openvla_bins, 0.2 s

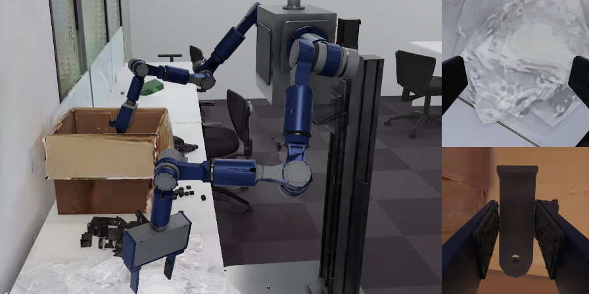R -387 3 1916, -34 92 18, -5 -21 98, 29. L -170 323 1270, -17 83 52, 78 -21 58, 86. Base. Camera 867, 0 -94 -34

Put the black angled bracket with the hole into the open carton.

139 180 159 137 124 120 54 128 128 128 128 128 128 255 128 128 128
